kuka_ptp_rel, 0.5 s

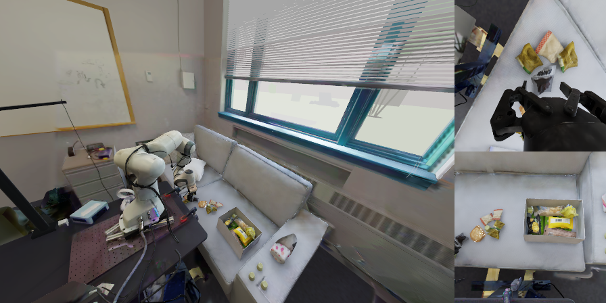R joints 28 81 11 -104 51 196 36, 384 239 39, 9 4 -100, 84 53 10, 82. Camera -73 -677 1075, 62 64 -45, 74 -67 6

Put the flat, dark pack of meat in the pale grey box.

PTP_REL {A1 1.46, A2 2.29, A3 -1.07, A4 3.31, A5 1.32, A6 -1.25, A7 0.30}
GRIP(82.1)
